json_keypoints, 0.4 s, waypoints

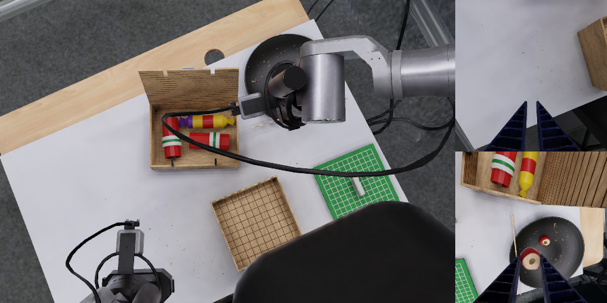R 377 -182 123, 20 13 -97, 97 -18 18, 30. L 175 197 130, 24 -14 -96, -39 -92 4, 16. Camera 171 29 1129, 15 -7 -99, -43 -90 0
{"right": {"points": [352.2, -197.5, 239.3, 352.8, -178.0, 118.3, 400.8, -186.7, 127.3]}, "left": {"points": [147.0, 213.4, 245.3, 168.4, 180.3, 130.5, 182.4, 213.0, 129.2]}}

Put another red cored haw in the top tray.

{"right": {"points": [266.9, -115.4, 234.0, 273.7, -95.6, 114.6, 307.3, -101.6, 120.5]}, "left": {"points": [143.1, 243.3, 245.3, 166.3, 209.1, 131.2, 182.1, 241.4, 130.4]}}
